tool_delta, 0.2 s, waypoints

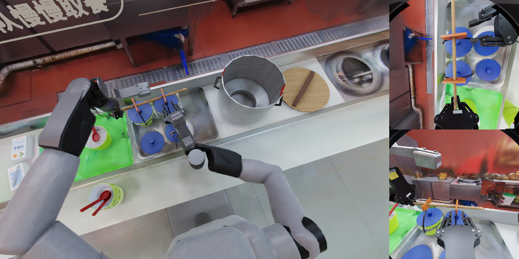R -109 690 352, -46 8 89, 89 0 46, 30. L -308 690 332, -10 96 26, 35 28 -89, 9. Camera 845, 0 94 34, 100 0 0

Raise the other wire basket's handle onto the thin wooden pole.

R500499497501500500501 L500500500500500500491
